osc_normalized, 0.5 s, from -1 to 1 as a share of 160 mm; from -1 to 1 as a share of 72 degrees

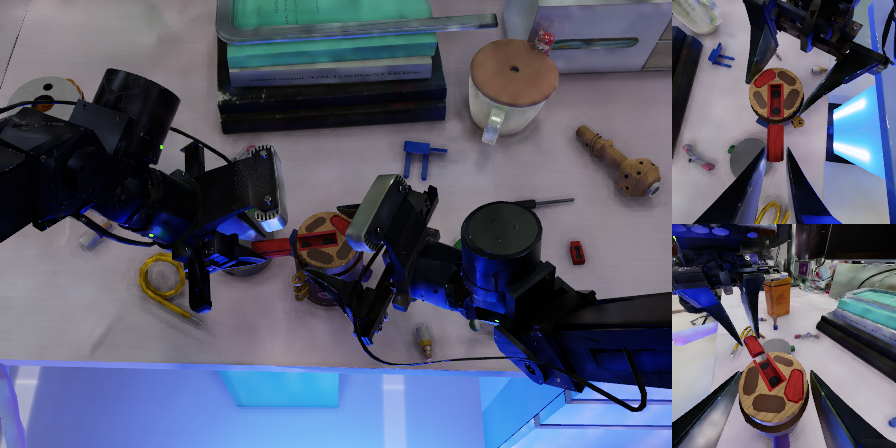R 306 11 89, 43 86 -26, 90 -44 1, 74. L 298 88 100, 9 -60 -80, -99 -14 -1, 17. Camera 6 3 682, 48 1 -88, 0 -100 -1

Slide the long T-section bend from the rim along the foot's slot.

[-0.007, 0.004, 0.002, 0.001, 0.002, 0.007, 0.40, 0.000, 0.000, 0.000, 0.000, 0.000, 0.000, 0.76]
